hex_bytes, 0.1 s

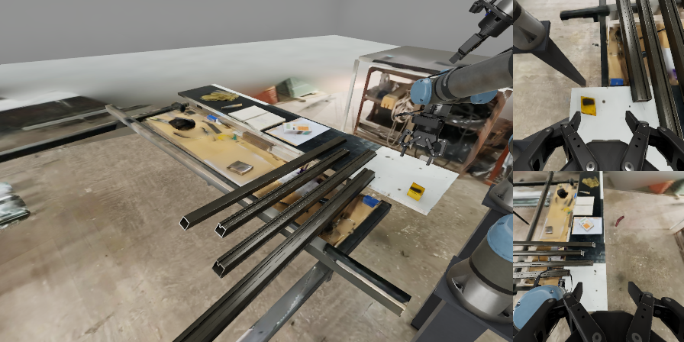R 730 211 1010, -34 88 34, 73 1 69, 88. L 590 524 811, -23 94 -27, -67 4 74, 88. Camera 711, 0 57 82, 100 0 0

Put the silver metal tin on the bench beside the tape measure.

8008008008008008000007F49377EB7EF7D287E018
